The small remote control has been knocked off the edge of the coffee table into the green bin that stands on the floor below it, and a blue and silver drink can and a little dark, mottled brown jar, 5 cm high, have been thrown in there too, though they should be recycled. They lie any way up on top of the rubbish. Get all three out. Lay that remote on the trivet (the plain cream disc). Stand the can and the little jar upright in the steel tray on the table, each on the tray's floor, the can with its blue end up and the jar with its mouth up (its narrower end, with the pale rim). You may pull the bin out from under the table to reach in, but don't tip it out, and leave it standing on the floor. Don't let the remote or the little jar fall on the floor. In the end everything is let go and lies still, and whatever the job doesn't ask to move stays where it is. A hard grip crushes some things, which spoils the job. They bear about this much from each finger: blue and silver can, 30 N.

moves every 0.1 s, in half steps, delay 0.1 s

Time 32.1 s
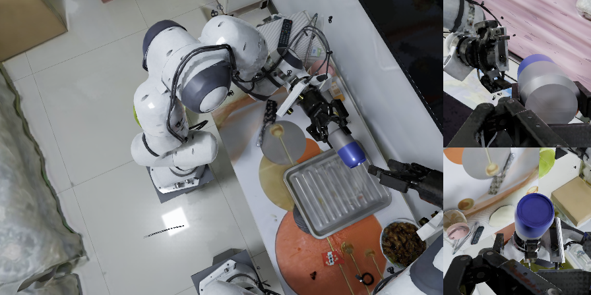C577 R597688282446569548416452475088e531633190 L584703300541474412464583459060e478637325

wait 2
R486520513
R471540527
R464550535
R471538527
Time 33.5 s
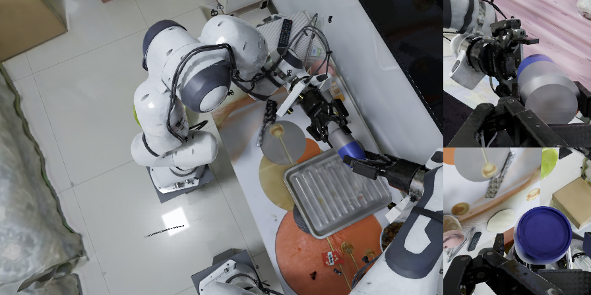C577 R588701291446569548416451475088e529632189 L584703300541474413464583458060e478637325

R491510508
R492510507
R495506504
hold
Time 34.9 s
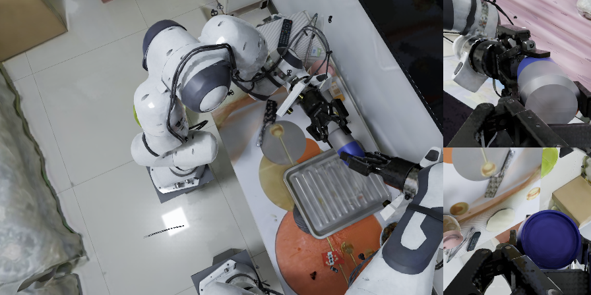C577 R586703292446569548416451475061e529632190 L584703300541474413464583458060e478637325

hold
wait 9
L500500500500500500524
L500500500500500500524
L500500500501500498521
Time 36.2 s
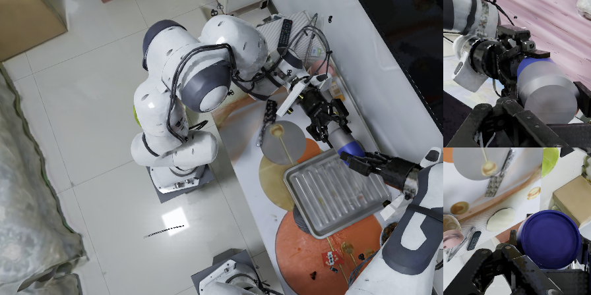C577 R587703293446569549416452475061e529632190 L584703300541474412464583458068e478637325

L500500500501500498511
hold
hold
hold
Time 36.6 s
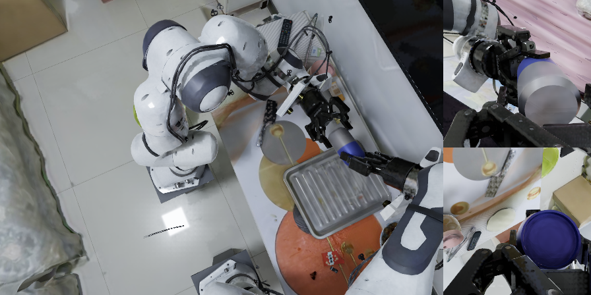C577 R587703292446569549416451475061e529632190 L584703300541474412464584459084e478637326

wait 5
L491506520
L481512542
L473516560
L472516558
R513502482494502499500 L476516551
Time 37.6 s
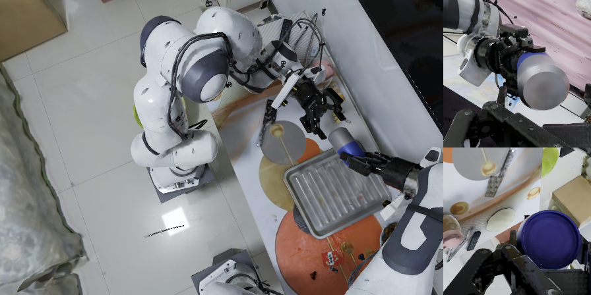C577 R586703292446569549416451475061e529632190 L580705309541474413464584459084e476639331

R525504464488502498500 L476514551
R523526456477506496500 L474514554
R513550461468510496500 L474514554
R503568470465510494500 L485508531
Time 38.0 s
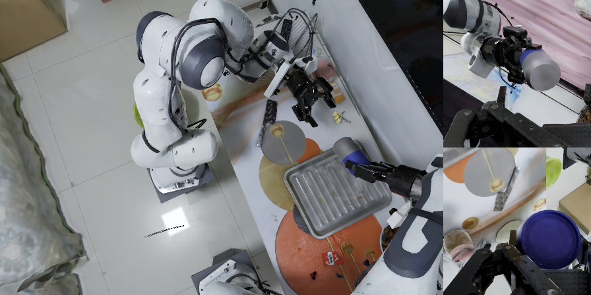C577 R590707285449575541415450485061e529632189 L575709319541474412465584459084e474642337

R508566470467510493500 L495502509
R511562465467510493500 L501498494
R509562464467510493500
R508562466466512495500
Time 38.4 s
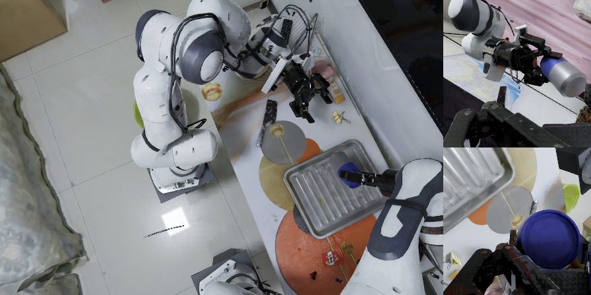C577 R592720278455586524412452504061e529632191 L574710322540474412464584459084e473644340

R508562466466512495500
R509562464467510493500
R508562466467510493500
R508562466467512493500
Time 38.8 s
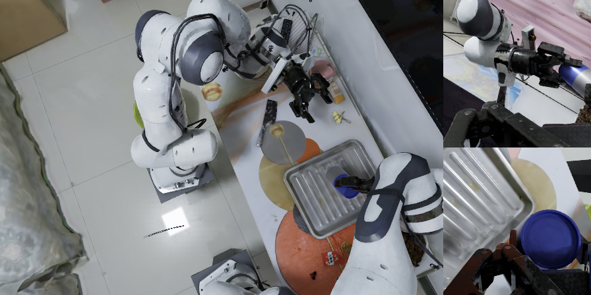C577 R593733270460591506411459522061e530633196 L574709322541474412464584459084e473643339

R510562466467512493500
R510562466466512492500
R507560467467512493500
R510560466467510493500
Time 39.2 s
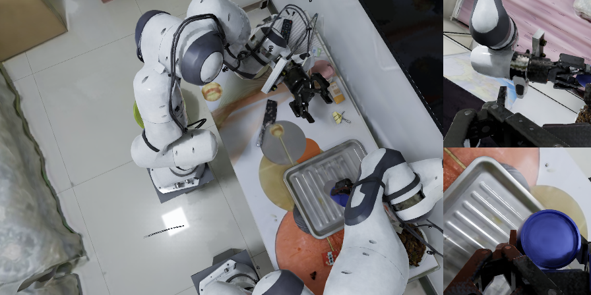C577 R594744263463592488412470538061e532635202 L574709322541474412464584459084e473643339

R510560466467510493500
R508556470469510494500
R507546476475508495500
R506534481480506495500
